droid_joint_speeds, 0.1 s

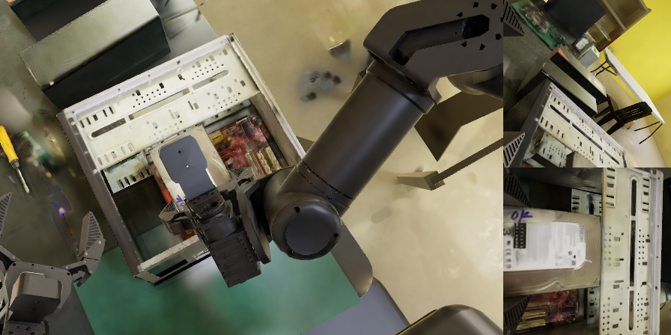R joints -98 -18 119 -123 -145 -30 -76, 406 18 155, 49 -2 -87, -3 -100 0, 99. L joints 11 22 12 -132 -16 22 -45, 493 218 233, 85 -43 -31, -53 -64 -56, 108. Camera 194 53 954, 25 -15 -96, -51 -86 0

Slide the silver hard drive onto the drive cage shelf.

[0.07, 0.02, 0.07, 0.10, 0.02, 0.01, 0.04, 0.46, 0.00, 0.00, 0.00, 0.00, 0.00, 0.00, 0.00, 0.00]
